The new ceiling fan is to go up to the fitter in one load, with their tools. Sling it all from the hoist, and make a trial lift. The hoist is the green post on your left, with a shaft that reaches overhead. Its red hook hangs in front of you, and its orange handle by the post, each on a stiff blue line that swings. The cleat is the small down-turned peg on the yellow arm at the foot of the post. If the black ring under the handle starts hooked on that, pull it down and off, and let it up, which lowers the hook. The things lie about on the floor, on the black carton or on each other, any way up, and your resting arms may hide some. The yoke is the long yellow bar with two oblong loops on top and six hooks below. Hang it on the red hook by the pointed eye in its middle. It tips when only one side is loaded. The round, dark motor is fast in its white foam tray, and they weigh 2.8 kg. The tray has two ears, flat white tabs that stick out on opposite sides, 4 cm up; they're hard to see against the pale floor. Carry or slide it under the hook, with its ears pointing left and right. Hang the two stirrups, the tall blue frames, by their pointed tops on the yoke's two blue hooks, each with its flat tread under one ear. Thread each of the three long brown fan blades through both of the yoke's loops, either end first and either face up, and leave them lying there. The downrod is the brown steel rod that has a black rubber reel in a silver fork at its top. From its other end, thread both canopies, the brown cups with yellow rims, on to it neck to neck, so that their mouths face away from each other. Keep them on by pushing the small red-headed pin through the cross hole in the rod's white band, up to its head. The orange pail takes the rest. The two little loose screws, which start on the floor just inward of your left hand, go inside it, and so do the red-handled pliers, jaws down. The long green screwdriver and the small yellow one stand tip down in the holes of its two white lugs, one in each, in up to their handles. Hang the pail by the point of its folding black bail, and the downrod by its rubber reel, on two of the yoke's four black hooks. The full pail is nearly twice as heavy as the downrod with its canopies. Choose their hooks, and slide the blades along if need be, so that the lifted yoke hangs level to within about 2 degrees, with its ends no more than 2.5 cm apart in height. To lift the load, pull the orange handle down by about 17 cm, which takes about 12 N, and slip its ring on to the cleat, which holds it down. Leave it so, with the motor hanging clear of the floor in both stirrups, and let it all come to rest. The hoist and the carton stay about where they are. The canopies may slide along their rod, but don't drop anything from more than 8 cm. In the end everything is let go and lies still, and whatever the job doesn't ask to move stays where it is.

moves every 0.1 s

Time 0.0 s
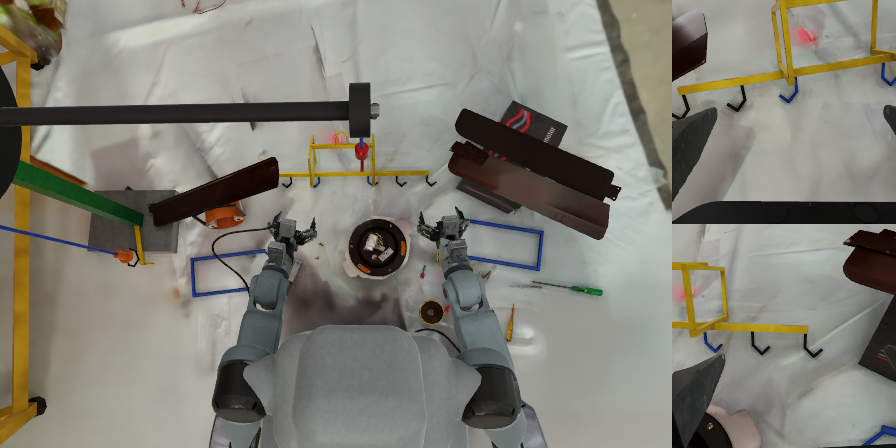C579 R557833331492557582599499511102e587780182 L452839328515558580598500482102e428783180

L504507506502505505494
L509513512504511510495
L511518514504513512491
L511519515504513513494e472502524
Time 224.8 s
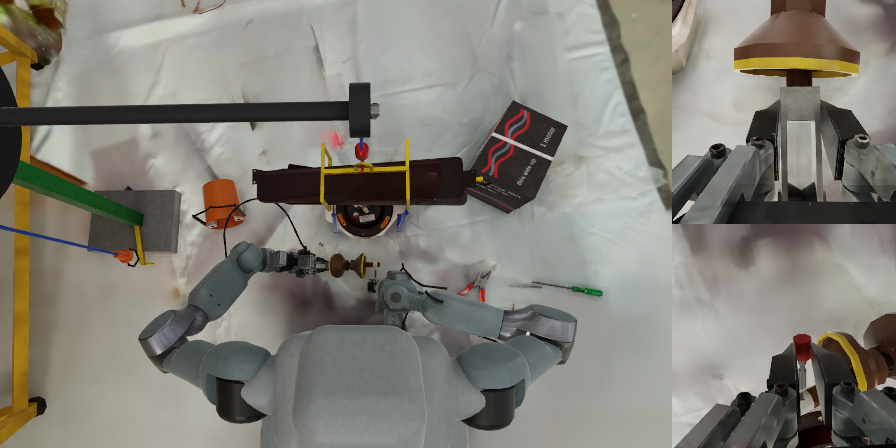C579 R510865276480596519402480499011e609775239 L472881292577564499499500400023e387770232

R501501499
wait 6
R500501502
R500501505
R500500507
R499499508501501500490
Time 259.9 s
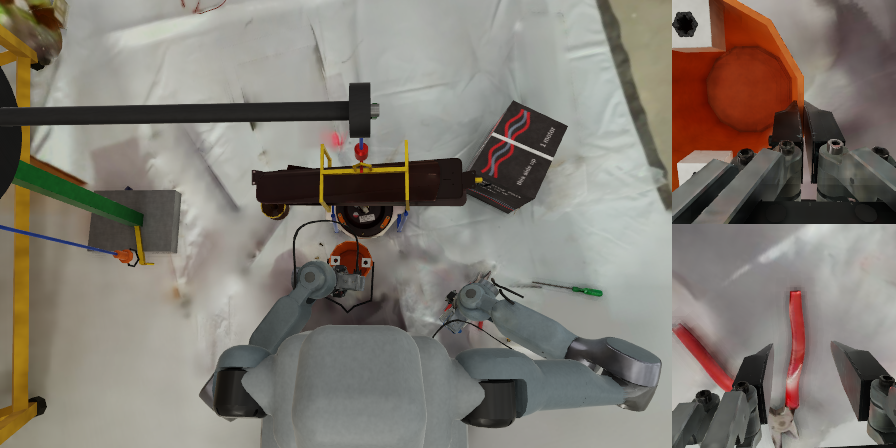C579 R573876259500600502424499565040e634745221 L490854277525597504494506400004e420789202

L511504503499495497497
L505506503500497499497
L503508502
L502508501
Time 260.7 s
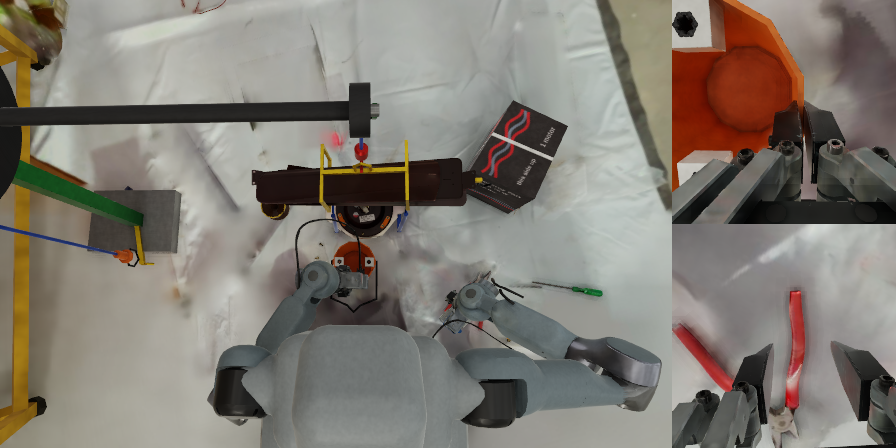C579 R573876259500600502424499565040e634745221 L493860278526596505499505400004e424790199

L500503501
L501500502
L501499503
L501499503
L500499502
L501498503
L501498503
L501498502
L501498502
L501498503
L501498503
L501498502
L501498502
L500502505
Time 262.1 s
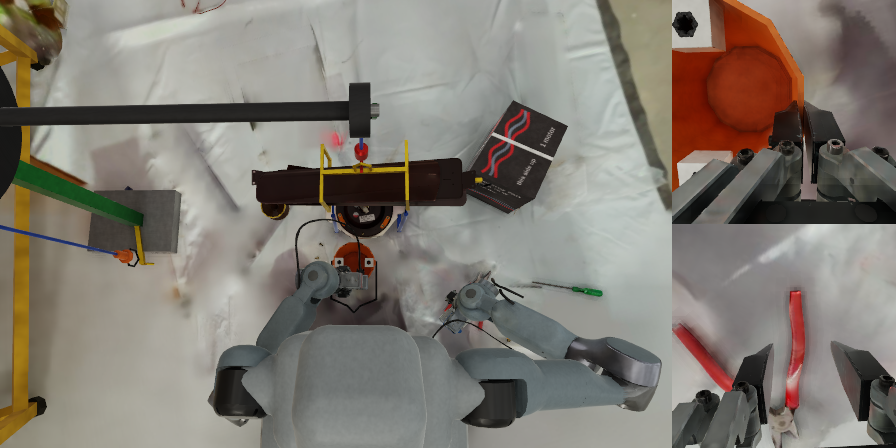C579 R573876259500600502424499565040e634745221 L493861277527596504499505400004e425790199

L499504507
L499504508
L499504509
L500504508
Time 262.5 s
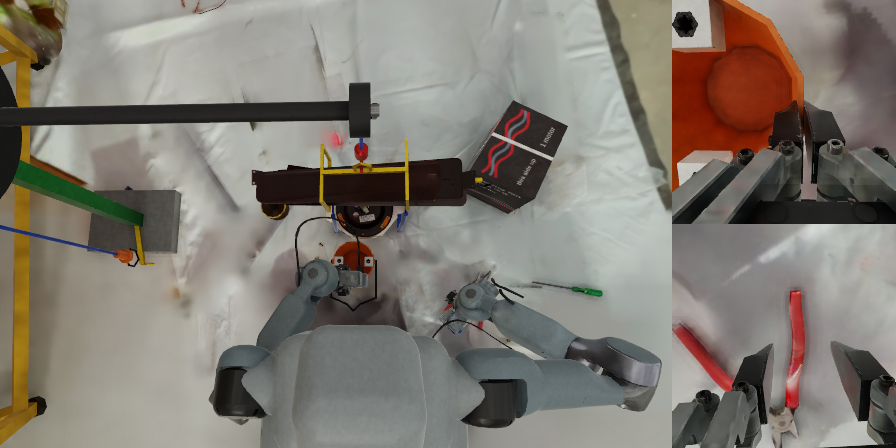C579 R573876259500600502424499565040e634745221 L492863279527596504499504400004e425791200

L500503506
L501502505
L501503505
L500502504501500500523
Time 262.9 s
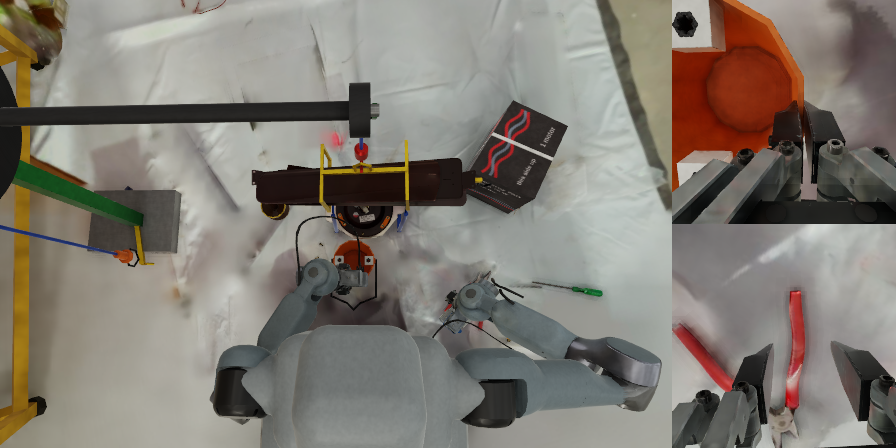C579 R573876259500600502424499565040e634745221 L492864279527596504499505400005e426791200

L499501503500500500523
L499500503500500500519
L499499503501500500505
L500499502
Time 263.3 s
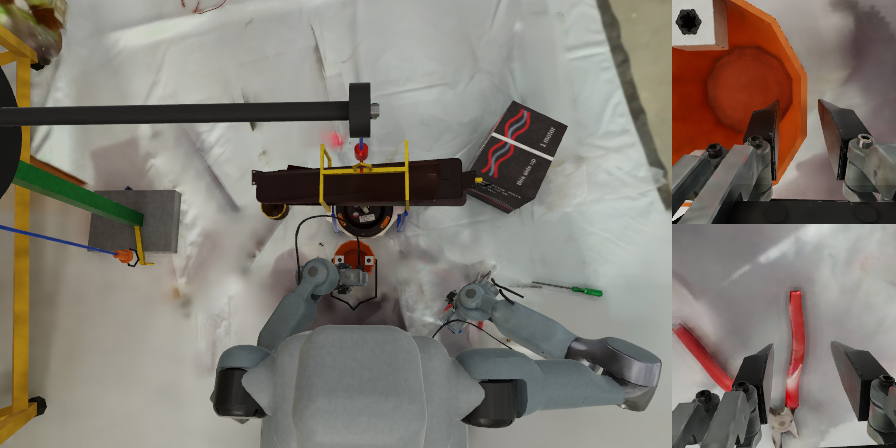C579 R573876259500600502424499565040e634745221 L492865280527596505499505400025e425791200

hold
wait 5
L495484499
L490467498
L481465506500498499500
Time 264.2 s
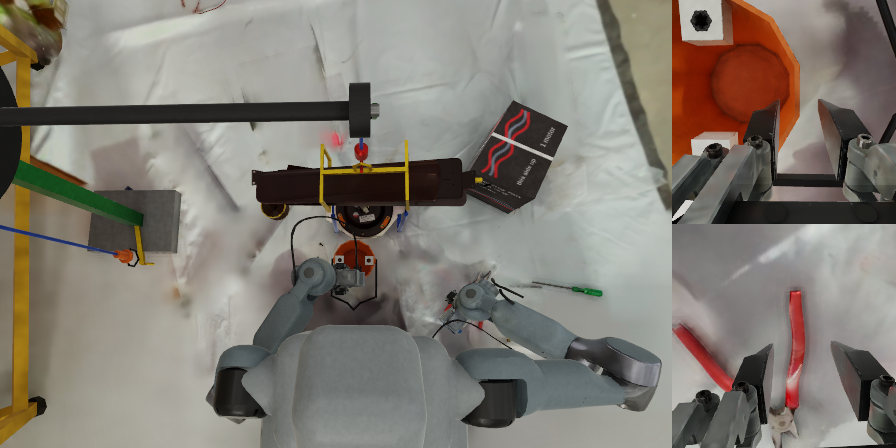C579 R573876259500600502424499565040e634745221 L490857279527596504499504400025e423790201

L474472511499497497500
L467489516499495497500
L465501518499494498500e480493504
L464508516498494498500e478492504
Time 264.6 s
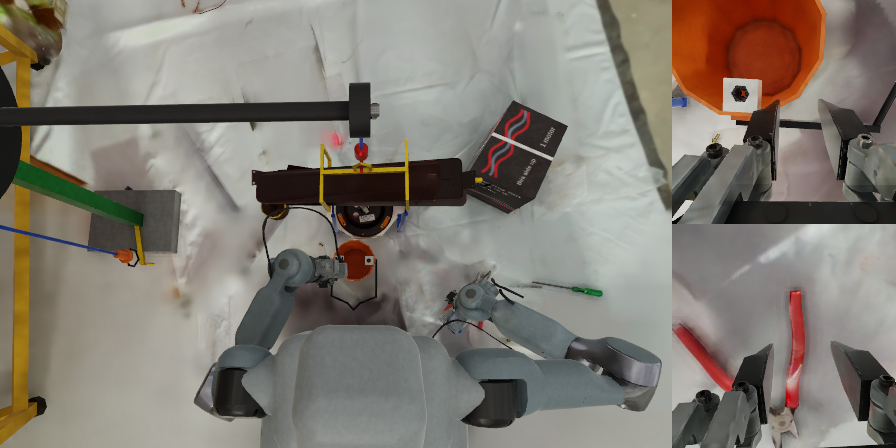C579 R573876259500600502424499565040e634745221 L479853284532595503506501400025e416788201

L476506511499496499500
L478512510500495500507
L477518509501494499507
L470524508500493500505e487493496
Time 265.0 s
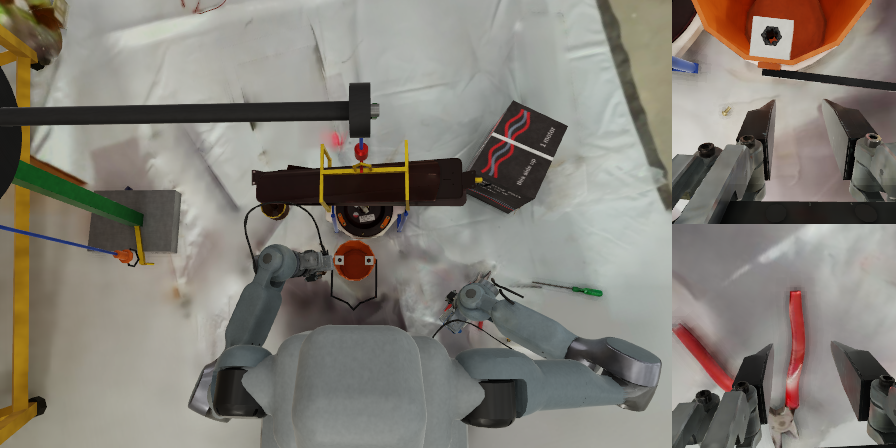C579 R573876259500600502424499565040e634745221 L469858289533594506513502401031e413786201

L481516503499496500500e485493501
L482519506
L484524512500498499500
L480527513
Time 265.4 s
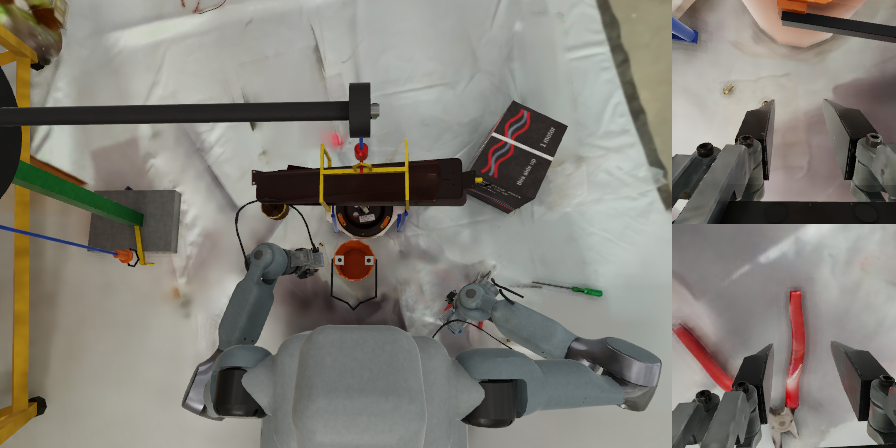C579 R573876259500600502424499565040e634745221 L463865292533594507516502401031e410785202

L486519509e493499511
L490515509e490498513
L489516509499500500500
L491515507
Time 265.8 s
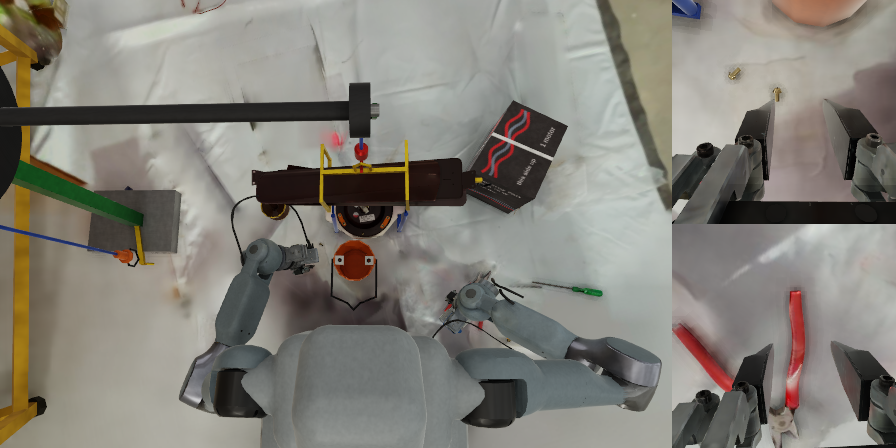C579 R573876259500600502424499565040e634745221 L458873295534594507517501401031e408785206

L492512506
L495509506
L496507506e494498509
L497506505e492498509
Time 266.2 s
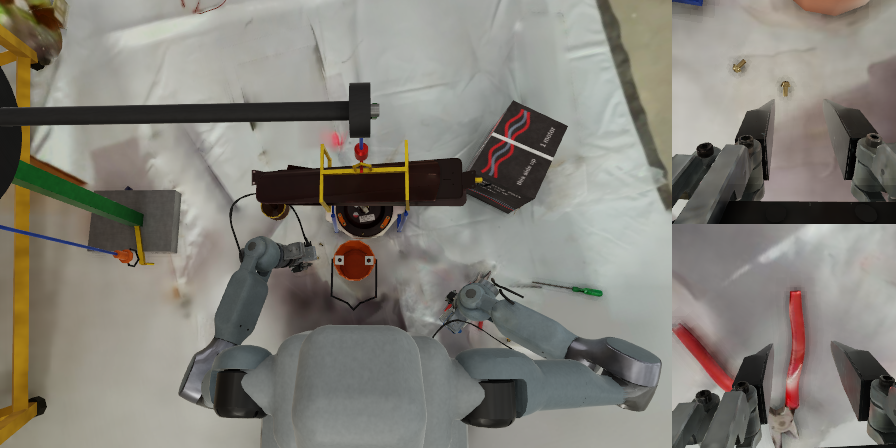C579 R573876259500600502424499565040e634745221 L456877297534594506517500402031e408785208

L494507503
L496506504
L496506504
L498504504
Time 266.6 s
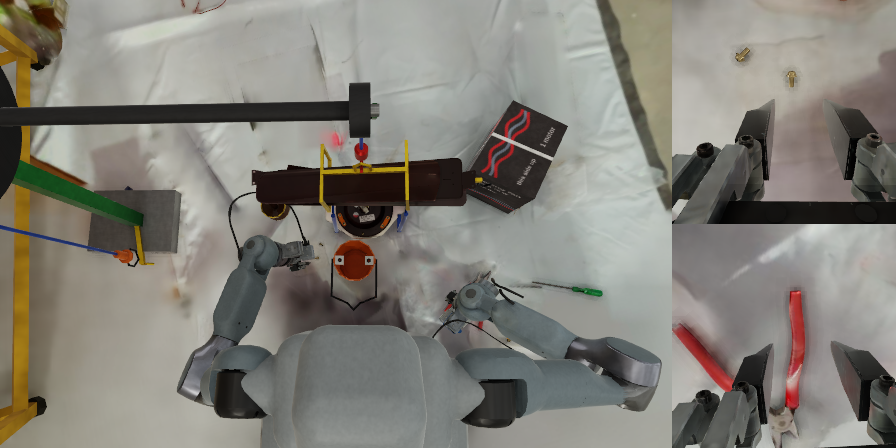C579 R573876259500600502424499565040e634745221 L455879298534594506517500401031e407785210

L499502502
L501499502
L501499502
L501499502
L501499502
L501499502
L501499502
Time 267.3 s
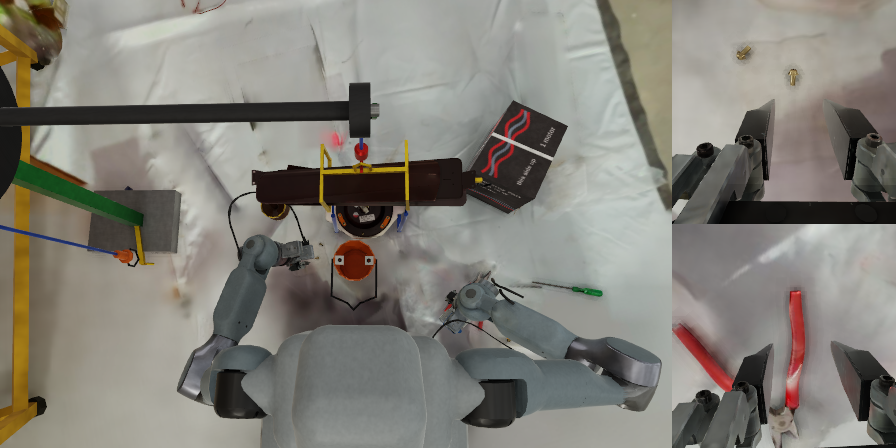C579 R573876259500600502424499565040e634745221 L454880299534594506517500402031e407785210

hold
hold
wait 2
L505512501
L509520502
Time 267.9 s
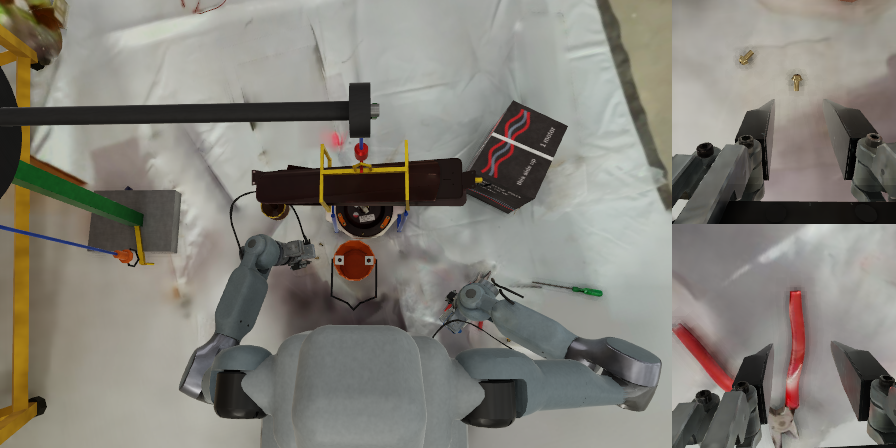C579 R573876259500600502424499565040e634745221 L456882299534594507517501402031e408786211

L509522500
L503513501
L502511501
L502511502
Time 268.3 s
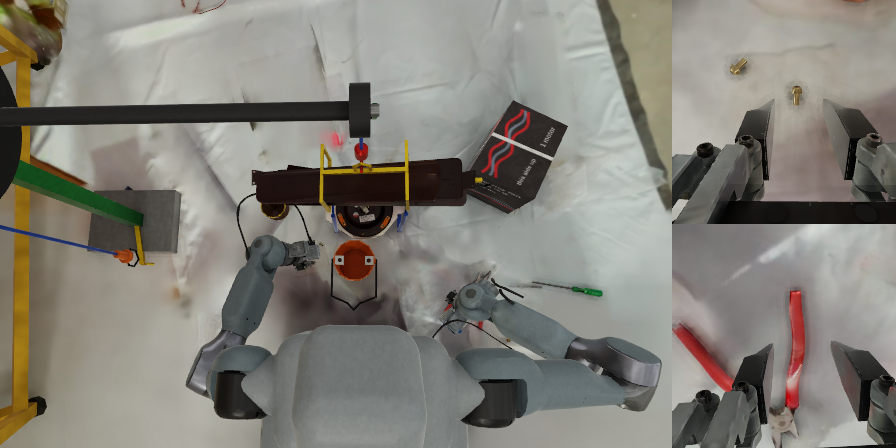C579 R573876259500600502424499565040e634745221 L458887300534594506517500402031e411788212

L503512500
L502510501
L501506501
L501505501
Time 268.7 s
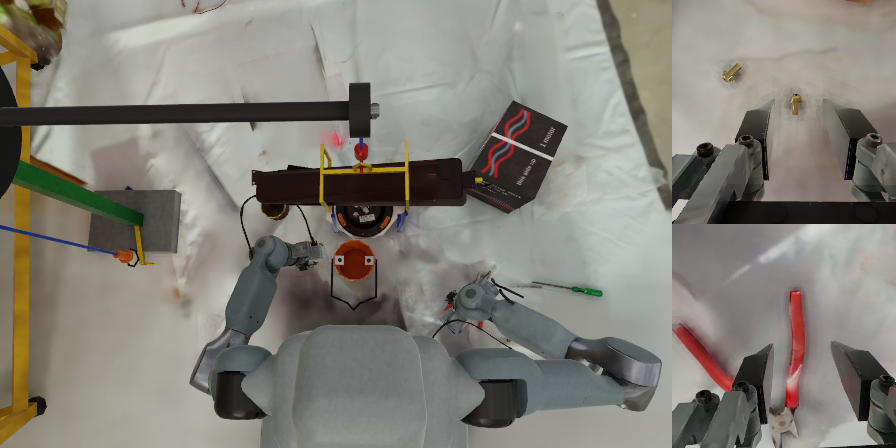C579 R573876259500600502424499565040e634745221 L460891300534594506517500402031e413789213

L501507501
L501508501
L501507500
L500504500500500500468
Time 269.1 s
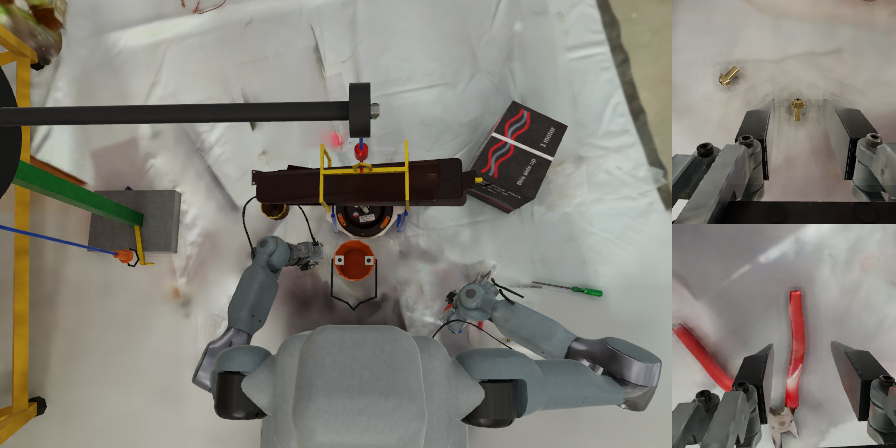C579 R573876259500600502424499565040e634745221 L461893300534594506517500402026e414789214

L500502500500500500468
L499501501500500500479
L499500501500500500491
L499500501500500500491
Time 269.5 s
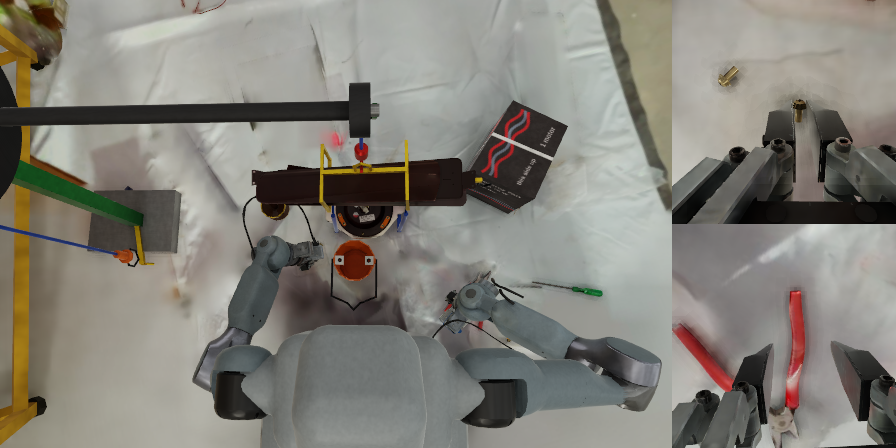C579 R573876259500600502424499565040e634745221 L461893300534594506517500402009e414789214

L499500500500500500491
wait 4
L497486499
L495471499
L500459502501501500491
L507455502501502499491
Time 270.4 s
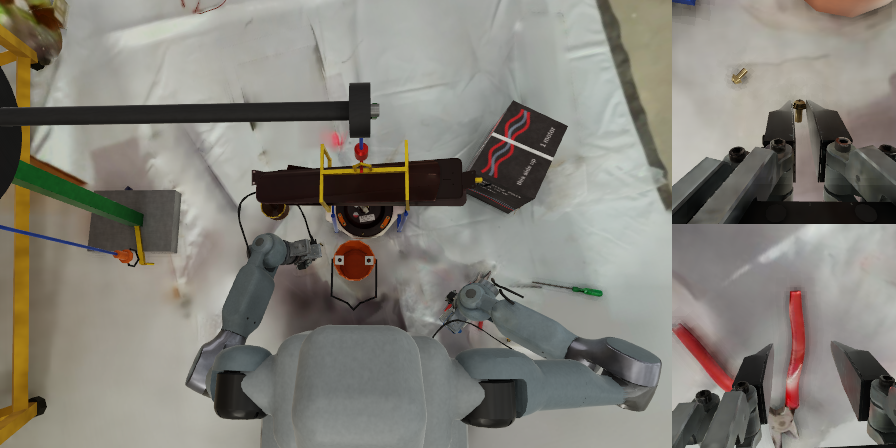C579 R573876259500600502424499565040e634745221 L460882300535594505517499401009e410787213

L516450503501503497491
L518448504501503497491
L523449503501504498491e483492511
L526450503502505499491e482492516
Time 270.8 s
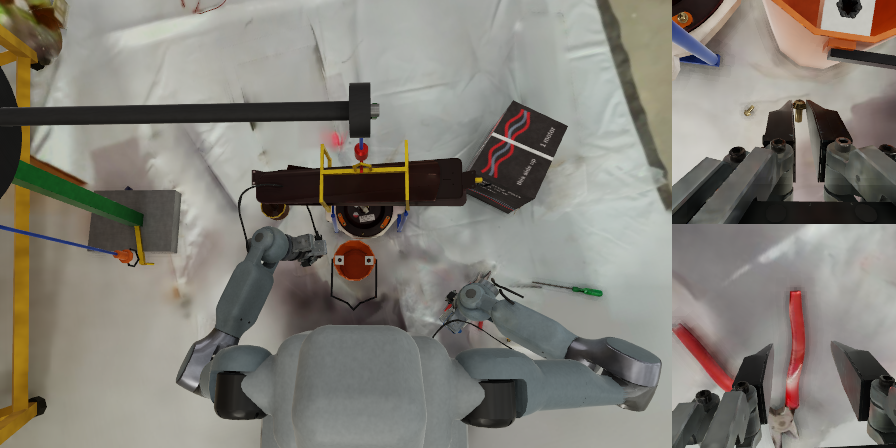C579 R573876259500600502424499565040e634745221 L467864299538592503514498401009e406785214

L530464497502506501491
L532476493501506501491
L529484492500505501491
L518490497501503501491
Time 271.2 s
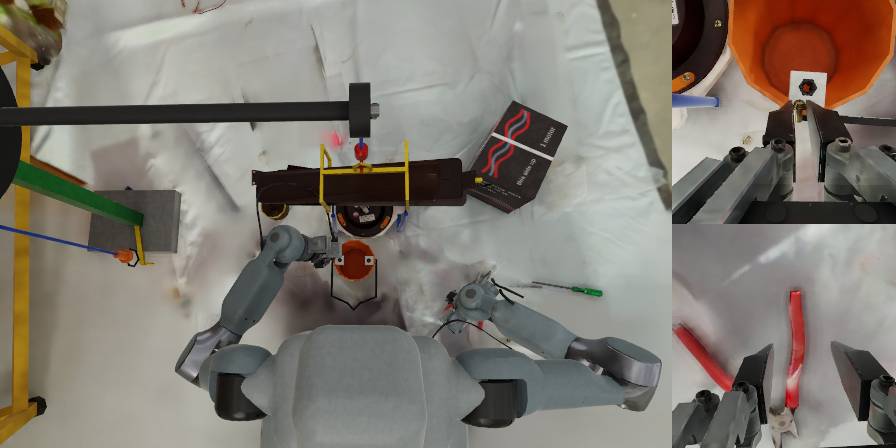C579 R573876259500600502424499565040e634745221 L479853297537593501506499400009e405785220

L515500498501503501491e498499511
L514506498500503502491e499500513
L512508497500503503491
L511507499500502502491
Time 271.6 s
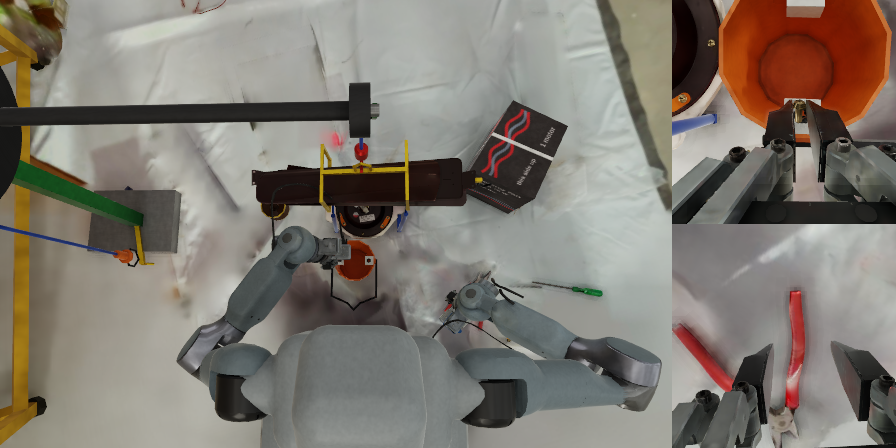C579 R573876259500600502424499565040e634745221 L484854296535594500502500400009e406785223

L510505498500502502491
L507504499
L507503499500501501491
L506504500500501501491
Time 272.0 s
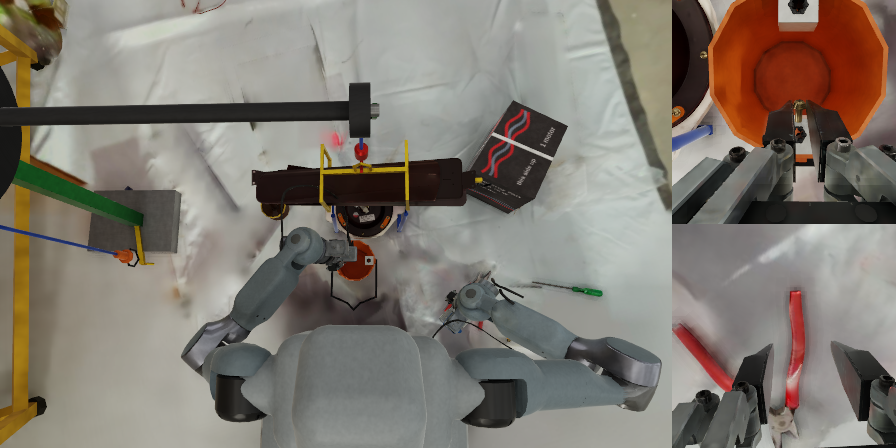C579 R573876259500600502424499565040e634745221 L488856295533594500500499400009e408786225

L506504500500502501491
L506503499
L503502500
hold
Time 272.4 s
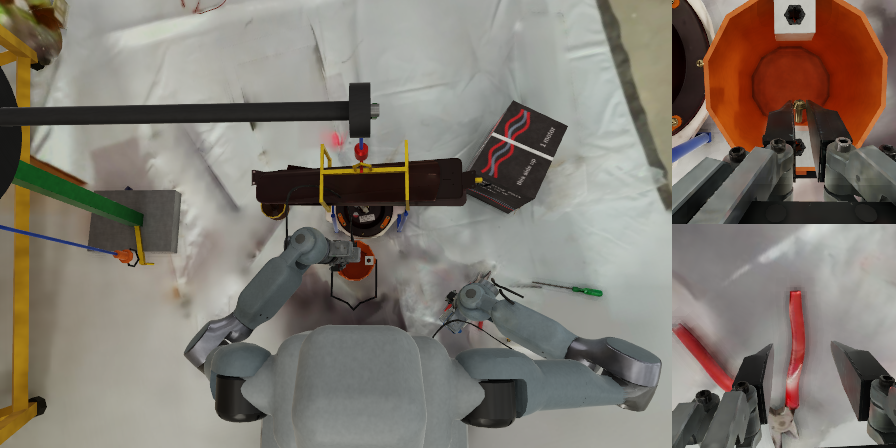C579 R573876259500600502424499565040e634745221 L489857294532595499499499400009e409787226

hold
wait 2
L505513501
L510526502
L510531498
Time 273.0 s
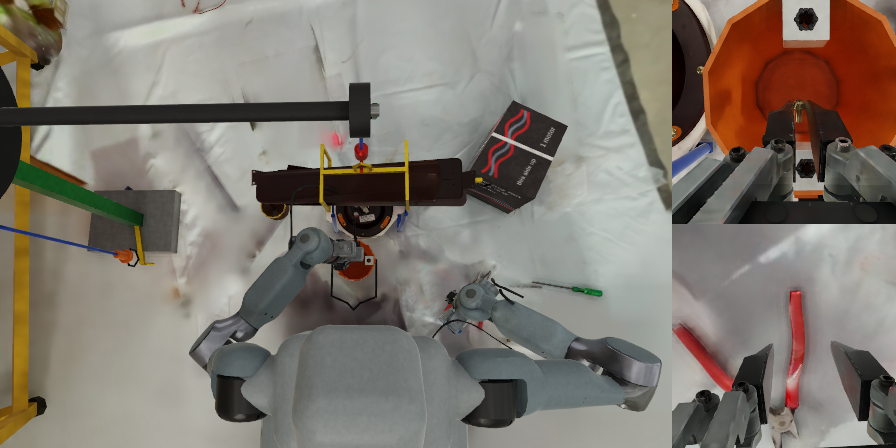C579 R573876259500600502424499565040e634745221 L492863296532595500499500400009e412788226

L507528496
L505523496
L503514497
L502512497
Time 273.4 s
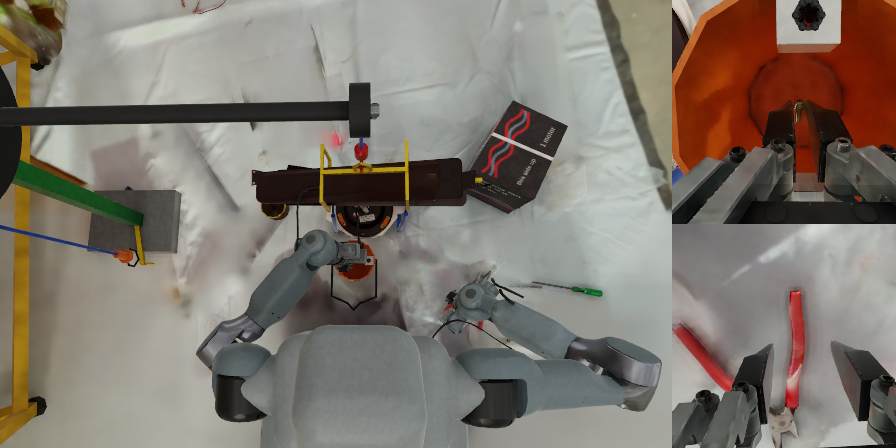C579 R573876259500600502424499565040e634745221 L494870295532595499499500400009e416790226

L503511499e512505494
L503512497e513505493
L503510497
L500509498
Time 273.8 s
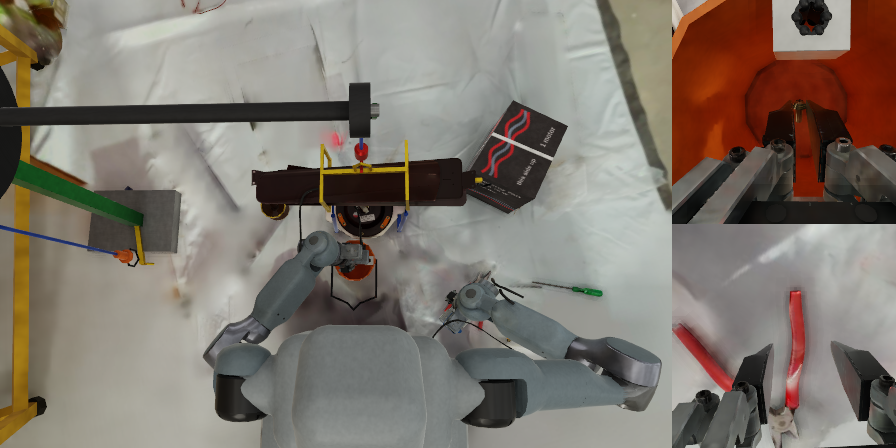C579 R573876259500600502424499565040e634745221 L495874295532595499498500400009e419792224

L501508499
L502508498
L502507498
L501505498500501501515
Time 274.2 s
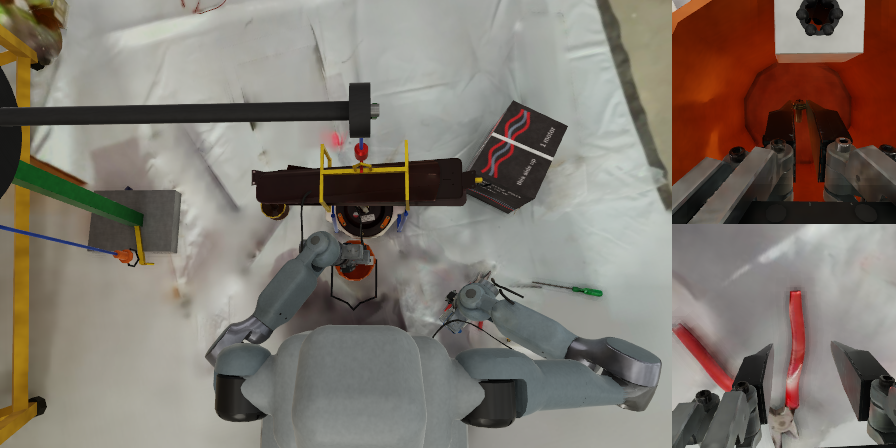C579 R573876259500600502424499565040e634745221 L496877295532595499498500400010e421792224

L500503498500501501515
L500501499500500500513e504501496
Le504501496
L500500498
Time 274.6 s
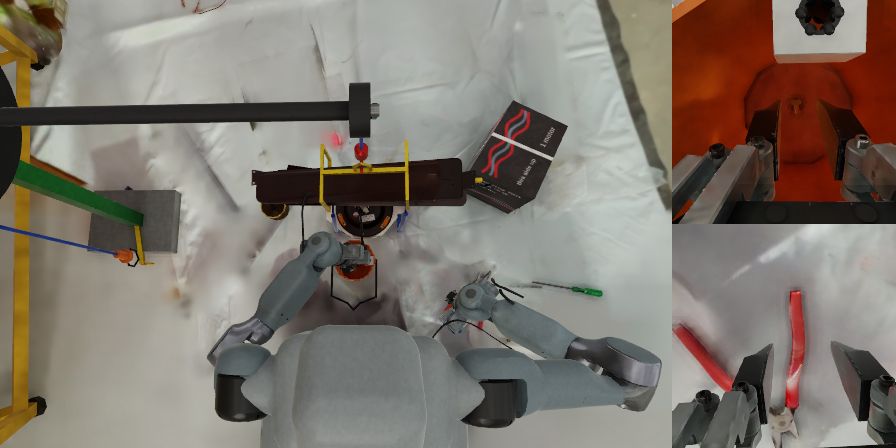C579 R573876259500600502424499565040e634745221 L496877295531595500498500400023e421792223

L500500498
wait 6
L493479499
L486457499
L482448505
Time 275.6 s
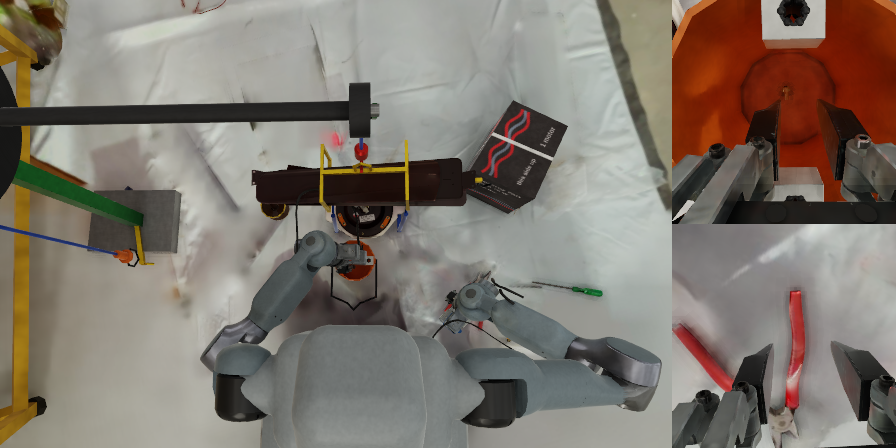C579 R573876259500600502424499565040e634745221 L492867294531595498498498400024e417791223

L484449505502499499500
L483462507503493497500
L482474507503489496500
L479487503502486495500
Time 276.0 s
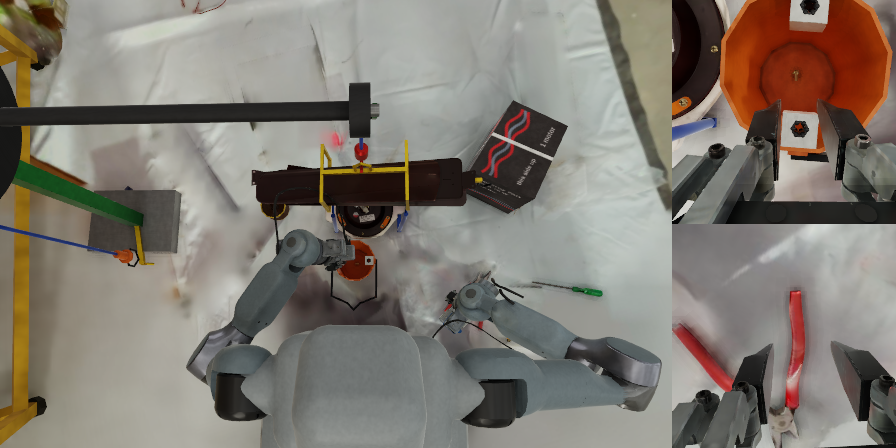C579 R573876259500600502424499565040e634745221 L486854296534594503507501400024e411788220

L479492505503484494500
L477499504502483494500
L478501504503483494500
L479504505504483493506
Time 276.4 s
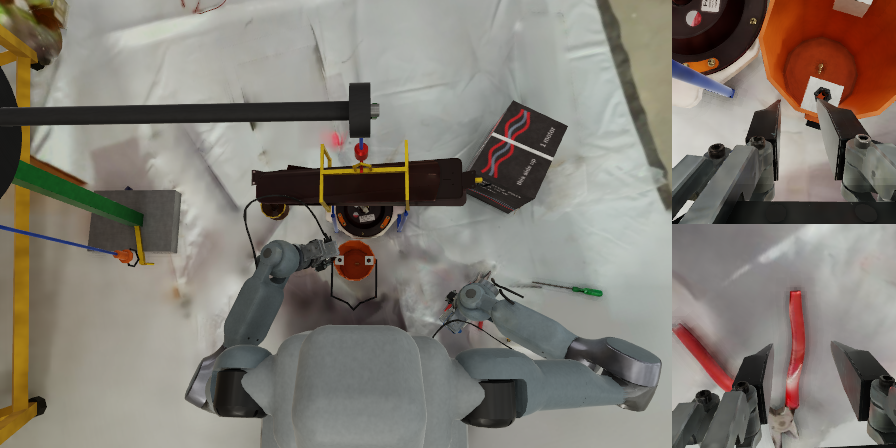C579 R573876259500600502424499565040e634745221 L477852299541589518534504406024e413786203

L479506504504484492506e531500457
L478511504504484493505e537501460
L477515504504483493500
L478522502503482493500
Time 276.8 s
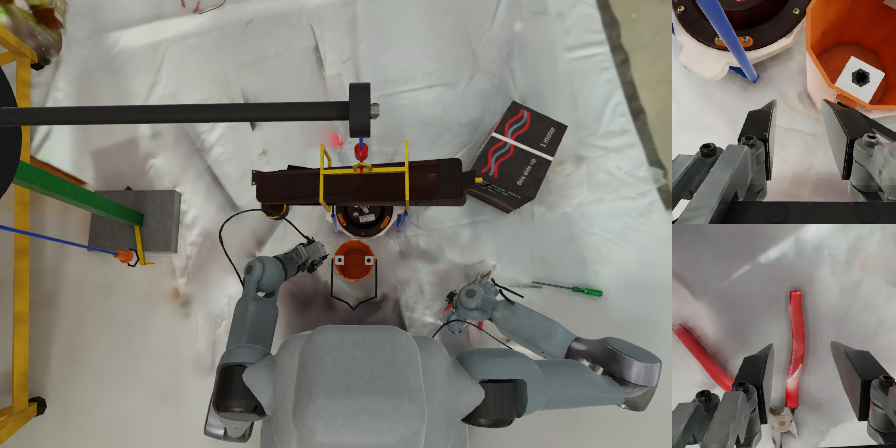C579 R573876259500600502424499565040e634745221 L471855301545583532552505415029e424786189

L477528502502482494500
L481533500501484495500
L483535500501486496500e506497492
L486533500501489497500e496497496
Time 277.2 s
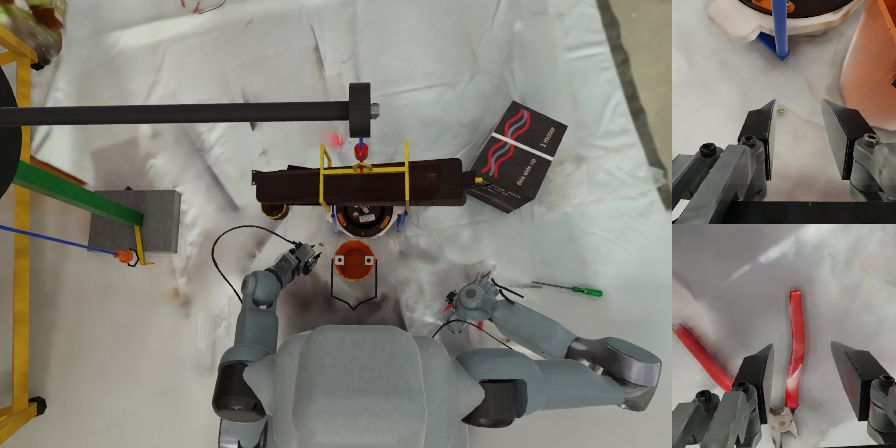C579 R573876259500600502424499565040e634745221 L462868303542578547572503431030e433785182

L491521497499495499500
L496516498499496499505
L495516501500494499505e493499501
L494517500500494498500e489498501
